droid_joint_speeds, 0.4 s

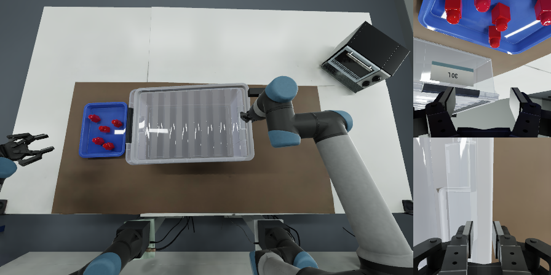R joints -174 -67 80 -103 -91 4, 632 -214 218, 0 -2 -100, 3 -100 2, 19. L joints -145 -71 98 -116 -145 -88, 516 686 238, 46 -69 -57, 83 56 -1, 55. Camera 434 7 863, 17 -2 -99, 0 -100 2

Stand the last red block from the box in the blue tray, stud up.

[-0.01, 0.01, 0.05, -0.07, 0.03, -0.03, 1.00, 0.00, 0.00, 0.00, 0.00, 0.00, 0.00, 0.35]
